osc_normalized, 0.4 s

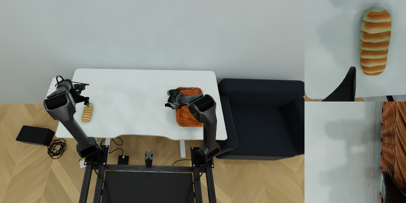R 334 -183 74, 22 -24 -95, 0 -97 25, 13. L 305 460 129, -2 -1 -100, -1 -100 1, 85. Camera -152 -4 1084, 46 0 -89, 2 -100 2

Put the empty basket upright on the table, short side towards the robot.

[-0.001, -0.003, -0.011, -0.008, 0.007, -0.006, 1.00, 0.000, 0.000, 0.000, 0.000, 0.000, 0.000, -0.71]
